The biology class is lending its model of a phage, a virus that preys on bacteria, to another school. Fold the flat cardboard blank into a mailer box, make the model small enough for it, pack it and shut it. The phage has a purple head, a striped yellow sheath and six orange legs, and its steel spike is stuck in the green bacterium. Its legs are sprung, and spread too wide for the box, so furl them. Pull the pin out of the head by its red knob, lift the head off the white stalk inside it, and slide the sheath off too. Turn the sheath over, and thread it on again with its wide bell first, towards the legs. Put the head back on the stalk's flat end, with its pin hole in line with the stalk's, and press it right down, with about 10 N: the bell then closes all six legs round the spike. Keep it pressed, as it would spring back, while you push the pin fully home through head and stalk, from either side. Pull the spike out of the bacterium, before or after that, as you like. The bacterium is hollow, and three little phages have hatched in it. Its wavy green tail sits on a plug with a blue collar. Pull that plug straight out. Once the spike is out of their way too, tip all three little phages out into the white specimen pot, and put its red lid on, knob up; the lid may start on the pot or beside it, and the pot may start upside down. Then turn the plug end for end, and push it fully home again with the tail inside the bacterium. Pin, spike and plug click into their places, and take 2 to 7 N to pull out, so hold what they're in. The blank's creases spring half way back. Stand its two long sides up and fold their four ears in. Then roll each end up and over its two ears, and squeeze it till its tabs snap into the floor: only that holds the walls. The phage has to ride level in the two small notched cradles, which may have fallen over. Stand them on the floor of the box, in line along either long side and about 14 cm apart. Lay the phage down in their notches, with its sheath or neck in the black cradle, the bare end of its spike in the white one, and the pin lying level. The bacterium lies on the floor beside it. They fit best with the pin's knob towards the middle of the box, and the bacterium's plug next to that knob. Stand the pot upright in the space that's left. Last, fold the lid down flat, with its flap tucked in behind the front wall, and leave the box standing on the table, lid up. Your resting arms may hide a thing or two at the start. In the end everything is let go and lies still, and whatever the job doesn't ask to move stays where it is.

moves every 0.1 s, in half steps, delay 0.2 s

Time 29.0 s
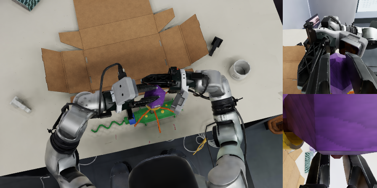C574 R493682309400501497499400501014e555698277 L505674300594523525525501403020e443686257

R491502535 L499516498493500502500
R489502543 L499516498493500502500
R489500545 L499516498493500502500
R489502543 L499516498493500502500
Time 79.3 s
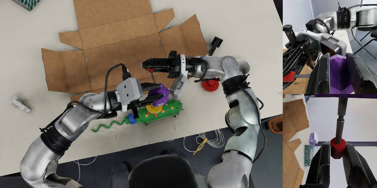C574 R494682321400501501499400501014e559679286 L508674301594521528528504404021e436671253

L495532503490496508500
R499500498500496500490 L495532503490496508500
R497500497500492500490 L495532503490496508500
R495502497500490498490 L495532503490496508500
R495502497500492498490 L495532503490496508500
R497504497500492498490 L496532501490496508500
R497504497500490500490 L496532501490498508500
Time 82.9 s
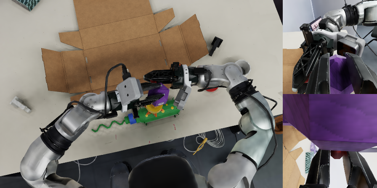C574 R495682312400501495499400502014e567678282 L508674301593521529529504404021e436671253

R501500488 L493532502488496507500
R502498484 L493532502488496507500
R502500482 L493532502490496508500
R502500478 L493532502490496508500
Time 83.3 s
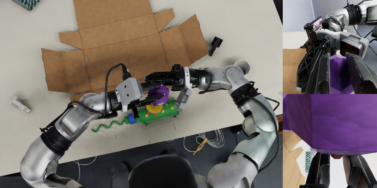C574 R496682311400501497499400502014e569678280 L508674301593521529529504404021e436671253

R502498476 L493532504490496508500
R502500476500494500490 L493532504490496508500
R500500477500492500490 L492532508490494508500
R499500479500492502490 L489532510490492508500
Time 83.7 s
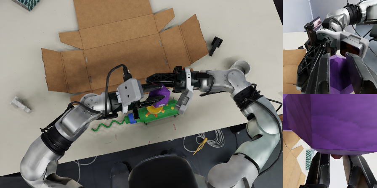C574 R497682310400501499499400502014e570677279 L509674300594521527527504404021e436671253

R499500481500492500490 L489532510490492508500
R499500481500492500490 L491532510490492508500
R499500481500490500490 L489534512490492508500
R497500481500490500490 L489534510490492508500
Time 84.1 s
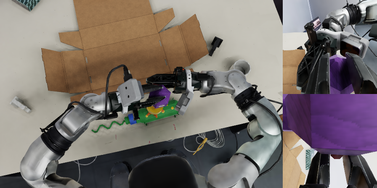C574 R497682309400501500499400502014e571677278 L509674300594521526526504404021e436671253

R499500481500490500490 L489532512490492508500
R497502481500492500490 L489534512489492510500
R496502483500492500490 L489534512489492510500
R497500489500494500490 L489534512489492510500
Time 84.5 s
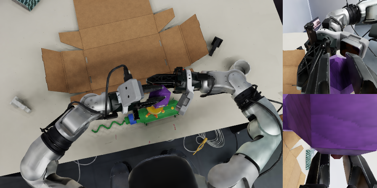C574 R497682309400501499499400502014e571677278 L509674300594521526526504403021e436671253

R497500495 L489532512490492508500
R498500501500496500490 L489534512490492508500
R497500505500500500490 L489532510490492508500
R499498504500500500517 L492520506492494506500
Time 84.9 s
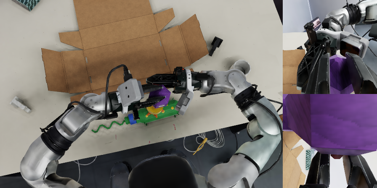C574 R497682310400501499499400502014e571677279 L509674300594521526526503404021e436671253

R498498501500500500517 L496506501495498505500
R499500498500498500514 L499492498498500501500
L503480495500504498500
R524498502 L484480490500504498525
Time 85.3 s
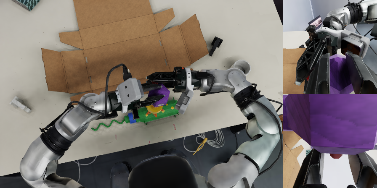C574 R497682310400501499499400502029e570677279 L508674300593523528528504404021e436670253

R553498503 L464480487500502498525
R573498504 L450482485500500498514
R576500503 L453484482
R554530497475504485536 L453522488501500488500
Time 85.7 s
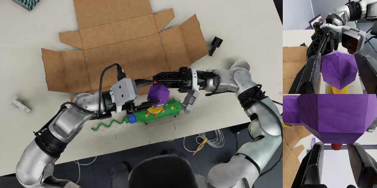C574 R502682310400501498499400503030e572676278 L504672300593524528528504404044e434669250

R534560494447510472536 L451564498501496480500
R521574491428516467523 L461592498506498477500
R515580489422518466505 L470594496512500476500
R517584490421518463500 L490580498511500480500
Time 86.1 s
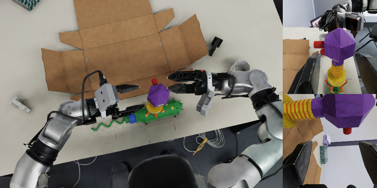C574 R511688309401512500488403520064e575673275 L495680298594517530530499405045e431674243

R519586490421518463500 L507566496510500484500e518568494
R519588488421518463500 L514544495507502489500e517552498
R519586488421518461500 L511536497506502493500
R522586487419518461500e495516505 L506520500505500495500
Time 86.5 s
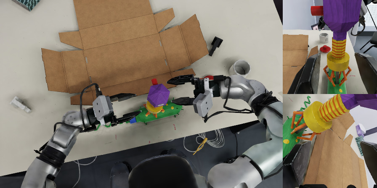C574 R514702307406534499472427562066e576670274 L493695297595505531531498405045e432685240

R520586486419518461500e489524510 L506518500
R515570489434514469500 L505510497
R513554497449512473500 L505506497
R515542500462510478500 L503502497
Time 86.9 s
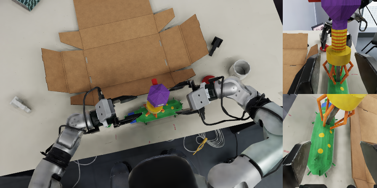C574 R518717303415552486467471590066e575672275 L494699298595502531531500405045e434690240

R513536497470508482500 L503502497
R509526498478506488500 L503502495
R506518500486504490500 L503500495
R504510501493502494500 L503500495
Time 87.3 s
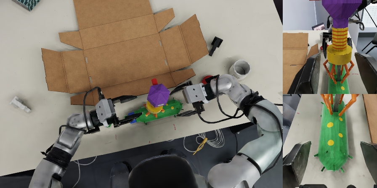C574 R519724302421557478470496595066e573674277 L494699298595502532532500405045e434691240

R502506500 L505498497
R502504500 L503498497
R501504502
R501504502
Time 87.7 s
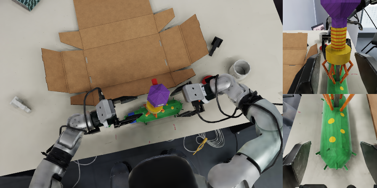C574 R520725302422558476472501596066e572675278 L494699297595502531531500405045e434691240

hold
hold
hold
R479516495 L528498505500500506500
